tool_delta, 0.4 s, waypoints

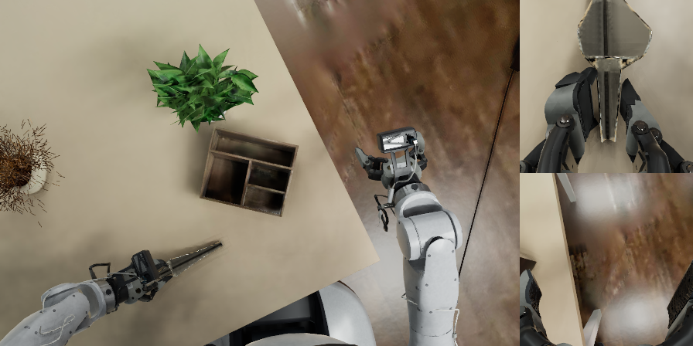R 261 1181 145, -18 61 77, 98 2 22, 121. L -225 1348 -145, 72 64 26, 43 -12 -89, 20. Camera 1375, 0 100 7, 100 0 0

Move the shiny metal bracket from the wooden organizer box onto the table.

L499501500500500500514
